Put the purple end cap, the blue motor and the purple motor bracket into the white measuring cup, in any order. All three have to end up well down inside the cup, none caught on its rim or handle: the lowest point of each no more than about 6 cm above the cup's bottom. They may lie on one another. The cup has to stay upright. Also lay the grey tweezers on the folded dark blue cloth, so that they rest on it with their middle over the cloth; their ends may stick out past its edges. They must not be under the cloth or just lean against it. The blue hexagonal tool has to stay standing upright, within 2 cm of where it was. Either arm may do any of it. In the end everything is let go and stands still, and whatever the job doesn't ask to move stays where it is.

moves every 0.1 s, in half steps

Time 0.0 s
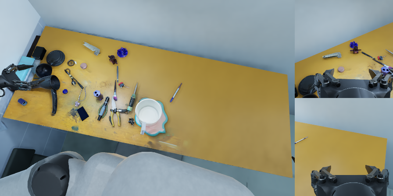C572 R652681249483560578598503519089e594653136 L384674336559558556567503426090e362648212

L500512500499506513460
L502524500498512525460
L508538500497524540463
L508550500495532550482e479434532
L510556500490538554493e477426544
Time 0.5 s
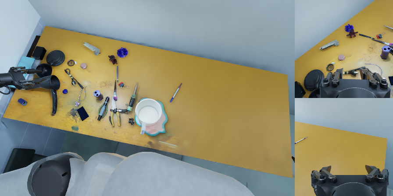C572 R652681249483560578598503519089e594653136 L384684336546577544549519415044e359640217

L508560498488540554500
L510560500485544553500
L512558497483546549500
L510558500480548546500
L508560498477548542500e497468593
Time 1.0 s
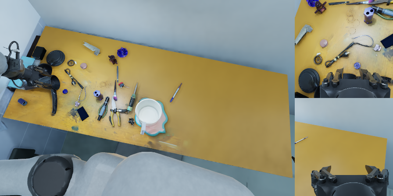C572 R652681249483560578598503519089e594653136 L385699336518597517502517402043e356630235

L506554499477544536500e502478590
L504548499478538530500
L500532500482526521500
L502524498487518513500
L497512497494508508500
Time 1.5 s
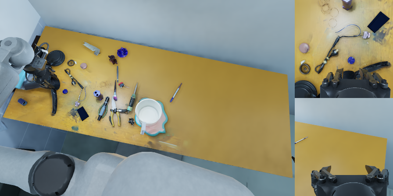C572 R652681249483560578598503519089e594653136 L385708335500600500475500403043e357627251

L500506498
hold
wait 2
L502528498
L502554498
L501580494
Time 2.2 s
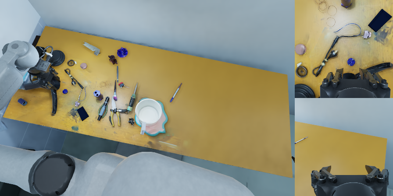C572 R652681249483560578598503519089e594653136 L386715336500600500474500403043e358627253

L501592496
L501586494
L499572494
L499550496
L499538496
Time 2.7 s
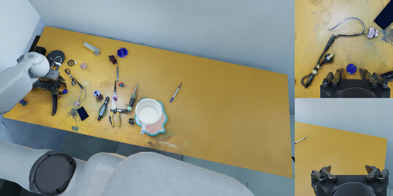C572 R652681249483560578598503519089e594653136 L386732335499600500474500403043e359627257

L500518498
L500506498
hold
hold
L500500500502498498470
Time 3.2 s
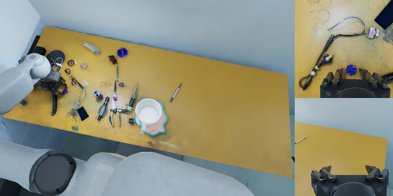C572 R652681249483560578598503519089e594653136 L386734335499600500474500403039e359627257

L500500500502500498470
L498500498500500500479
L500500500500500500487
L500500500500500500487
L500500500500500500487
L502474500
L502448500
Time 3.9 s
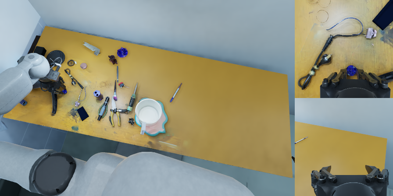C572 R652681249483560578598503519089e594653136 L386733334500600499474499403026e358627257

L536416506502506500490
L572402502502512498490
L611414501503516495490
L629434497501516496490
L640452493499518496490
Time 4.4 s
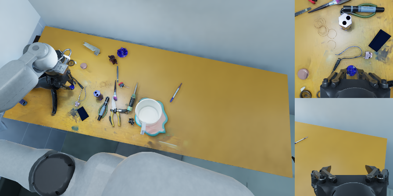C572 R652681249483560578598503519089e594653136 L407713333501600498466498406026e360628260

L640458493501518494490
L639462487501516494490
L636464483499516494490
L636464477499518494490
L633464472499516494490e540474577
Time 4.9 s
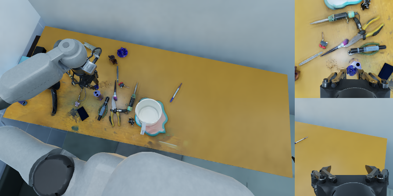C572 R652681249483560578598503519089e594653136 L442704328506600496454499411026e367629278

L630466460498516492490e544464574
L626466457498516492490
L622468450498516492490
L623468445498516492490
L622466439498516490490e564458565
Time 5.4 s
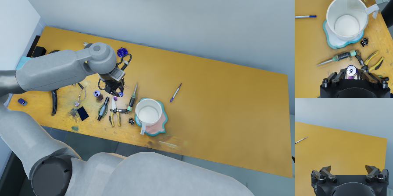C572 R652681249483560578598503519089e594653136 L470698317511599492444499417026e379623295

L619466436498516490490e569450560
L610472434498514492490
L613476431498514490490
L598488443500514492490
L585500450500512492490
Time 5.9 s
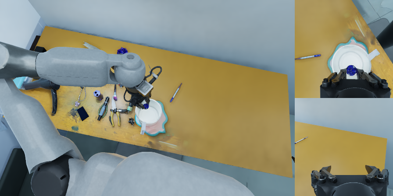C572 R652681249483560578598503519089e594653136 L503691298520597487433504425026e400604308

L552518466499506494490
L521528485e533474509
L505520495e517480502
L500506500
hold
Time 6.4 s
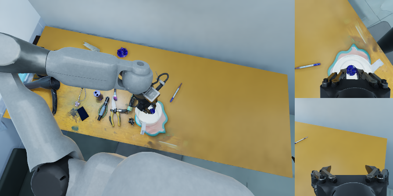C572 R652681249483560578598503519089e594653136 L507695295522597486432504427026e407600311

hold
L504528499
L508556498
L503592493e535514521
L501610496e542516523
L493604495
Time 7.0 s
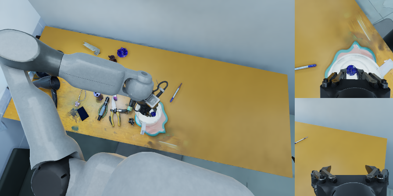C572 R652681249483560578598503519089e594653136 L509713295522597487432506427026e413603315

L495588497
L500562498e532508513
L498546498e533492509
L497522503
L498506502
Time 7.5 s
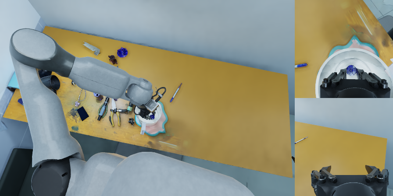C572 R652681249483560578598503519089e594653136 L508726295521597486432505427026e419606317

hold
hold
L502500500500500500514
L502500500500500500512
L502498500500500500509
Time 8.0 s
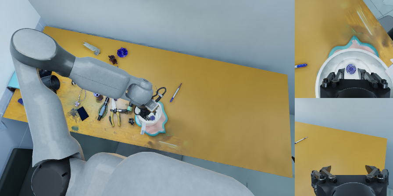C572 R652681249483560578598503519089e594653136 L508726295521597486432504427036e419606317

hold
hold
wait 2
L500474502
L500450500
L502416502
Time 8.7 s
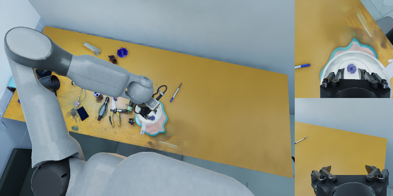C572 R652681249483560578598503519089e594653136 L509721295521597486432504427036e418603316

L500398500e487408462
L499384506504506499500e489394451
L492384510506510501500
L467412543509518502500
L446436578511524504500e456452451
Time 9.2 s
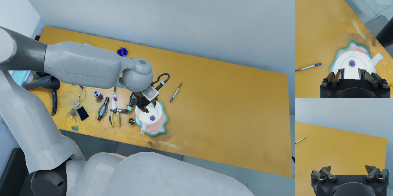C572 R652681249483560578598503519089e594653136 L504693299519597487424506435036e412583305

L427484603510522506500e459480466
L423516610511524504500
L419542605508522506500
L420548600508522506500
L422556600508524506500
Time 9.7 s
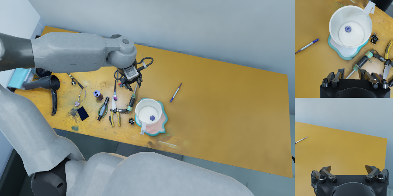C572 R652681249483560578598503519089e594653136 L486699326512599493411508456036e404584302

L421560596506524507500
L423562596506524507500
L422564598506524507500e488548519
L421566596506524509500e493550522
L425568595506522507500
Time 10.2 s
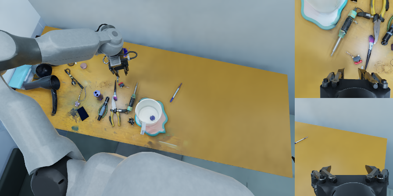C572 R652681249483560578598503519089e594653136 L467714351504600498402504480036e403594306

L436564580506520507500
L440564569504518507500
L464552539501514506500
L479542517501508504500
L494524501
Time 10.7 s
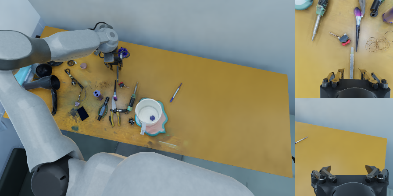C572 R652681249483560578598503519089e594653136 L458726363500600501400500493036e405601310

L495512497
L496504499
L495504497
L497504497
L497502497
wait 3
L501522496500502500487
L502542489500504500487
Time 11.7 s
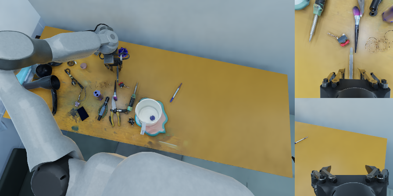C572 R652681249483560578598503519089e594653136 L458729362500600501400500494030e405602311

L500546490498502500491
L501536496
L501518504
L501506504
L500500500
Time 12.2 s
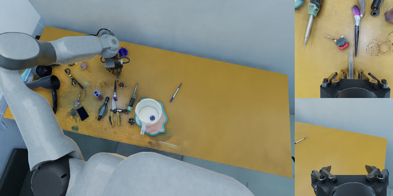C572 R652681249483560578598503519089e594653136 L458735361500600500400500495025e406605312

L500500500
hold
hold
hold
L500504502500500500482
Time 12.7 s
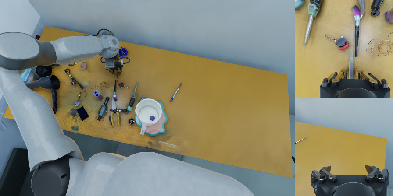C572 R652681249483560578598503519089e594653136 L458735361500600500400500495025e406605312

L500506502500500500482
L500504502500500500489
hold
L502474500500502500500
L502446500500506500500
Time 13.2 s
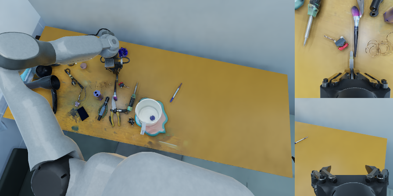C572 R652681249483560578598503519089e594653136 L457732361500600499400499496008e404604310

L488408482502520500500
L471390462502534498500
L449408428500534498500
L433432407500528500500
L425460386498520500500
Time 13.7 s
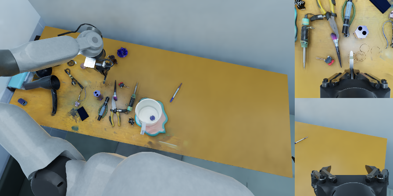C572 R652681249483560578598503519089e594653136 L444712346499600500402499520008e385596293

L427474386500514498500
L424490382500506498500
L422496382
L424514382500490498500e451478378
L422526384500482498500
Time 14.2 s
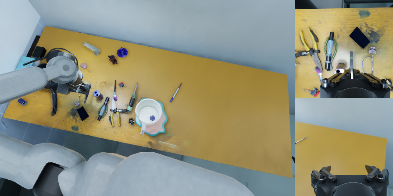C572 R652681249483560578598503519089e594653136 L424711319500600501402500519008e368593265

L433556396498476498500
L439576411498470500500e510462471
L459584440498470500500e507490511
L475580463497474503500
L492560483498486500500
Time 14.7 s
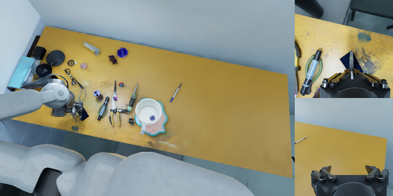C572 R652681249483560578598503519089e594653136 L413729303500600501400500496008e366592259

L496540493
L498518500
L500506500
hold
hold
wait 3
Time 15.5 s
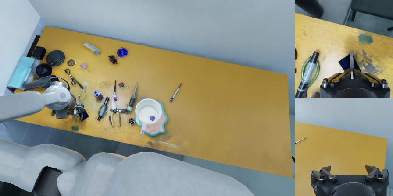C572 R652681249483560578598503519089e594653136 L413733303500600500400500495008e365596260

L500500502500500500534
L500500502500500500534
L500500500500500500526
L500500498500500500508
hold
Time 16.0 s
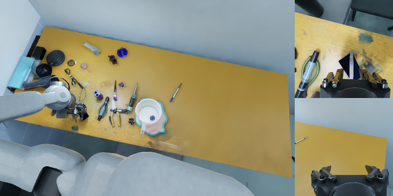C572 R652681249483560578598503519089e594653136 L413733303500600501400500495041e365596260

hold
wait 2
L496474499500496500500
L489448498498490502500
L441436495499478506500
L401438488500466510500
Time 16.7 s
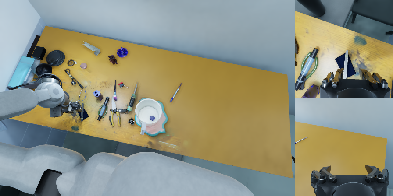C572 R652681249483560578598503519089e594653136 L406723301498600499401498483041e370583256

L367450483499458515500
L363462486501456512500e548426466
L358466498503456512500e541446482
L354466509501456514500
L359466530501458514500
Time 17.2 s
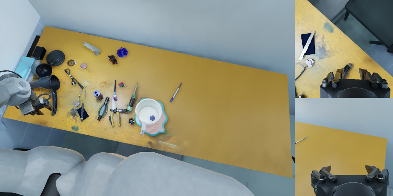C572 R652681249483560578598503519089e594653136 L373714301489599497416489447041e379569250

L361464546504458516500
L367466563506458515500
L376470576505458513500
L390482574507464513500e491528551
L397490569507468513500e491532549
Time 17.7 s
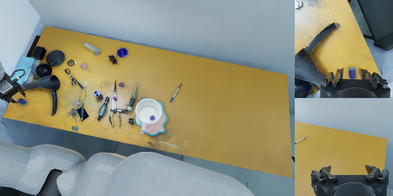C572 R652681249483560578598503519089e594653136 L344707315479598495441483421041e378572257

L433510538504476509500
L462524521503484505500
L489520505500494502500
L497506503
L499498504
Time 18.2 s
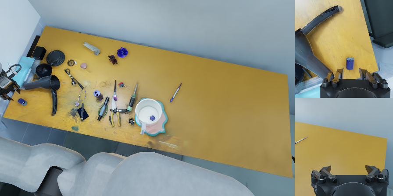C572 R652681249483560578598503519089e594653136 L337711319476597494450482415041e376577262

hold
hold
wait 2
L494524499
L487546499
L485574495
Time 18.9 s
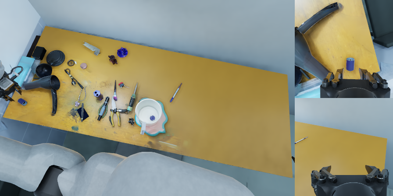C572 R652681249483560578598503519089e594653136 L335716319475597494449482416041e374581264

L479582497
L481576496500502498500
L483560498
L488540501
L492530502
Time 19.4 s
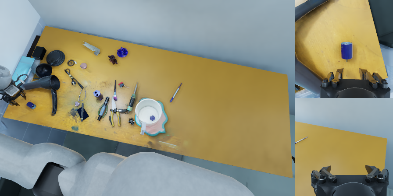C572 R652681249483560578598503519089e594653136 L331731318476597494448482416041e369592266

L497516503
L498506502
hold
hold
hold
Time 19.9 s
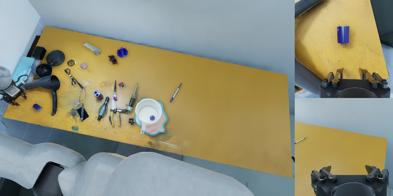C572 R652681249483560578598503519089e594653136 L330733319476597494449482416041e369593266

hold
L504476499502500498500
L504448499
L542428484505500487500
L585430470506498474500
L601458456504498472500
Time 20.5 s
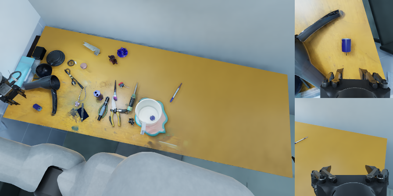C572 R652681249483560578598503519089e594653136 L339721316486599497448490415041e373581262

L601486458505498476500
L569516468502498481500
L529530483501500487500
L507522494
L501506496
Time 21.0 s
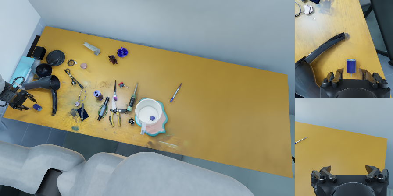C572 R652681249483560578598503519089e594653136 L353723311500600500447500415041e373579258

hold
hold
L498516498
L500534498
L502546498
L502544498
